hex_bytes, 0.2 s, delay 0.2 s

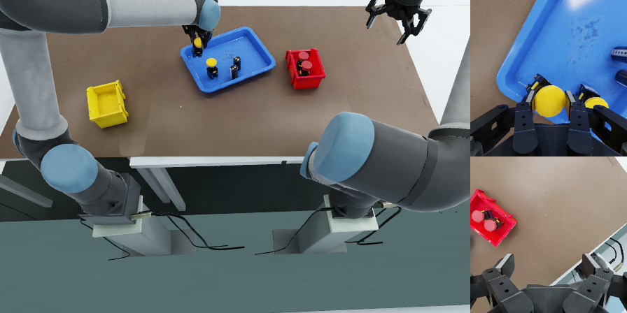R 409 529 638, 1 100 2, 74 0 -68, 85. L -139 751 856, -1 100 -1, 86 0 -52, 36. Camera 865, 0 90 44, 100 0 0

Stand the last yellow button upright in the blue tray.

8008008008008008000047FC7F67FB800800800FFC
